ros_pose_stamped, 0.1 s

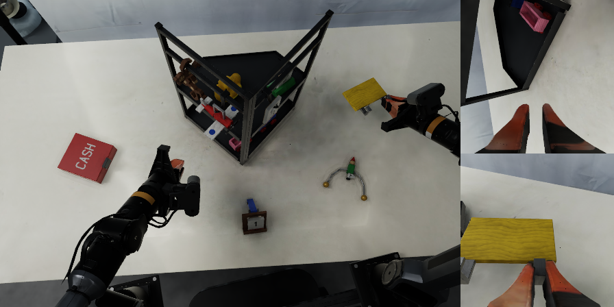R 432 -374 110, 77 39 -52, 40 -91 -8, 10. L 288 165 156, 65 -33 -69, -68 15 -72, 12. Camera 73 59 874, 31 -2 -95, -8 -100 -1
right_pose: {position: {x: 0.4322, y: -0.3740, z: 0.1105}, orientation: {x: -0.856, y: -0.159, z: -0.473, w: 0.137}}
right_gripper: {position: 0.0098}
left_pose: {position: {x: 0.2875, y: 0.1648, z: 0.1565}, orientation: {x: -0.547, y: 0.738, z: -0.353, w: 0.179}}
left_gripper: {position: 0.0122}

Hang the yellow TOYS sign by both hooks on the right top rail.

right_pose: {position: {x: 0.4119, y: -0.3421, z: 0.1316}, orientation: {x: -0.846, y: -0.162, z: -0.486, w: 0.150}}
right_gripper: {position: 0.0000}
left_pose: {position: {x: 0.2794, y: 0.1233, z: 0.1655}, orientation: {x: -0.493, y: 0.747, z: -0.407, w: 0.184}}
left_gripper: {position: 0.0190}
